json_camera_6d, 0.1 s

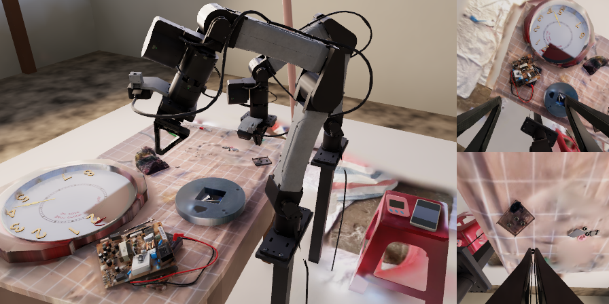R 100 -36 1250, 3 87 50, -88 -21 42, 7. L -129 -33 760, -45 77 45, -2 -51 86, 98. Camera 644, -1 -87 -50
{"right": {"position": [0.100, -0.036, 1.250], "rotation": [-0.465, 0.451, -0.762, -0.885, -0.210, 0.416], "gripper": 0.007}, "left": {"position": [-0.129, -0.033, 0.760], "rotation": [-0.892, -0.378, -0.248, -0.023, -0.510, 0.860], "gripper": 0.098}}

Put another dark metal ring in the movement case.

{"right": {"position": [0.119, -0.029, 1.231], "rotation": [-0.518, 0.427, -0.741, -0.856, -0.252, 0.452], "gripper": 0.004}, "left": {"position": [-0.129, -0.033, 0.760], "rotation": [-0.892, -0.378, -0.247, -0.022, -0.510, 0.860], "gripper": 0.098}}
